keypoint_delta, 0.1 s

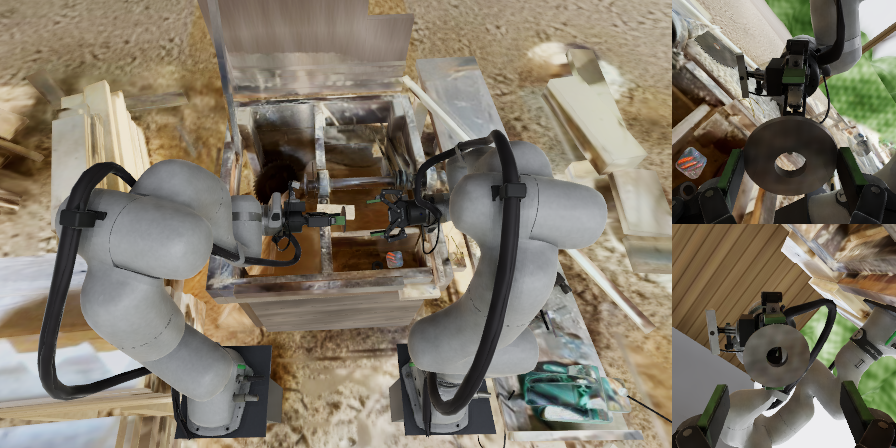R 84 902 545, -99 8 -11, 13 67 -73, 91. L 9 897 542, 99 9 8, 12 -78 -61, 78. Camera 1224, -1 86 50, 100 1 0

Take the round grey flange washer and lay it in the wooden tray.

R499501500504494502495488507 L509504505494525523507461474
